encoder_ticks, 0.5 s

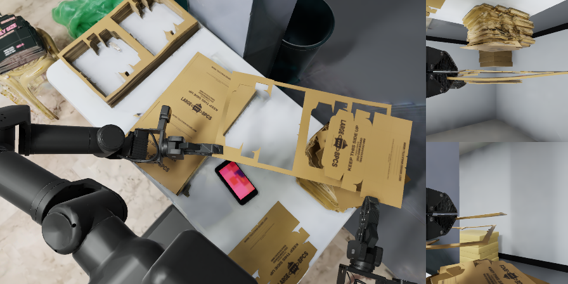R joints 19 -27 -11 -124 -124 19 -11, 489 -215 288, 89 45 0, 0 0 -100, 3. L joints 60 74 15 -128 131 11 -32, 330 174 242, 64 -77 0, -1 -1 100, 3. Camera 152 38 1095, 20 19 -96, 69 -73 0
2265,1738,1918,641,634,2266,1918,3,2726,2887,2219,597,3535,2172,1680,3

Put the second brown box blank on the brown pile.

2259,1779,1925,629,679,2208,1904,0,2983,2602,2315,593,3364,2172,1543,0
